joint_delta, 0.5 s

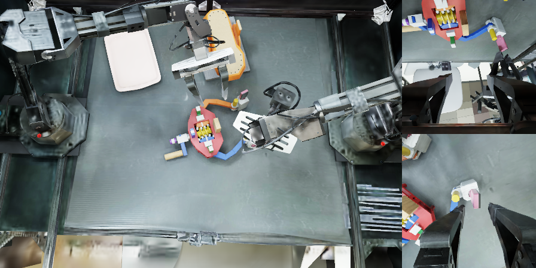R joints 15 4 15 -11 81 136, -52 -140 120, 23 -13 -96, -46 -89 1, 30. L joints 22 18 -8 -45 79 -72, 21 -7 200, -63 -29 -72, 26 -95 16, 49. Camera -284 22 937, 28 0 -96, 2 -100 1

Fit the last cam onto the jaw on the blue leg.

L503574495487498496501
